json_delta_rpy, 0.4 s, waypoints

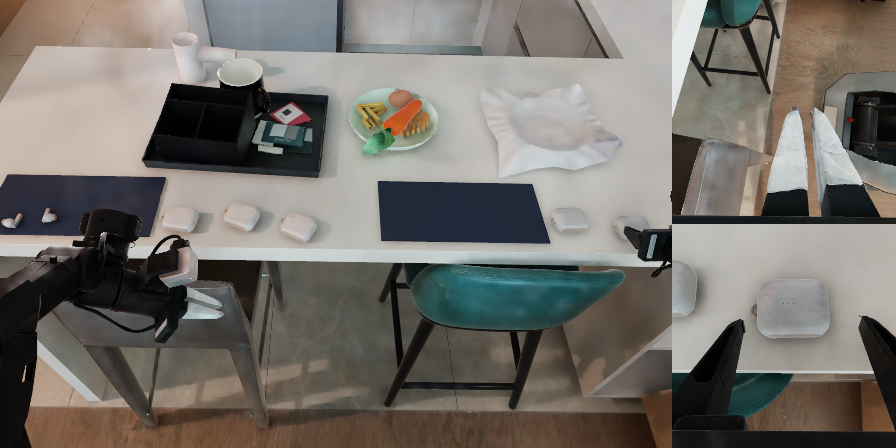R 575 -524 47, 83 5 -56, 8 -100 2, 79. L 358 201 68, 16 -81 -57, -98 -21 1, 8. Camera 5 15 751, 61 2 -79, 6 -100 2

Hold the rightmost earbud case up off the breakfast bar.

{"right": {"position": {"x": 14.9, "y": 5.2, "z": -37.1}, "rotation": {"roll": 0.7, "pitch": 1.3, "yaw": -0.1}, "grip": 0.79}, "left": {"position": {"x": 0.0, "y": -0.1, "z": 0.0}, "rotation": {"roll": -0.1, "pitch": 0.0, "yaw": 0.0}}}
